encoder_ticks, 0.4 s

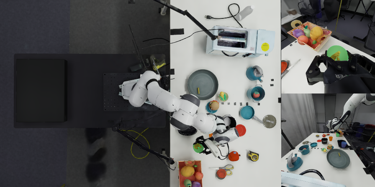R joints -32 42 1 -94 -47 104 -41, 413 -447 129, -63 -44 -64, -57 82 0, 77. Camera -50 -53 1992, 2 1 -100, 100 -1 2
1685,2526,2065,984,1517,3229,1585,77

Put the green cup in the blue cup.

1686,2528,2064,991,1523,3226,1582,37
